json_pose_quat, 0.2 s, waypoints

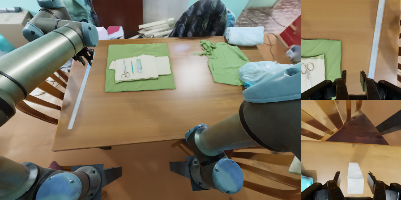R 254 -624 84, 0 0 -100, -6 100 0, 57. L 607 304 200, 0 0 -100, -1 100 0, 31. Camera 73 0 757, 44 -7 -90, -8 -100 3
{"right": {"position": [0.254, -0.624, 0.084], "rotation": [0.000, 0.032, -0.999, 0.001], "gripper": 0.057}, "left": {"position": [0.607, 0.304, 0.200], "rotation": [0.001, -0.004, 1.000, 0.000], "gripper": 0.031}}

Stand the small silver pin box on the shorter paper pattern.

{"right": {"position": [0.254, -0.624, 0.083], "rotation": [0.000, 0.031, -1.000, 0.000], "gripper": 0.000}, "left": {"position": [0.608, 0.304, 0.200], "rotation": [-0.001, 0.003, 1.000, 0.000]}}
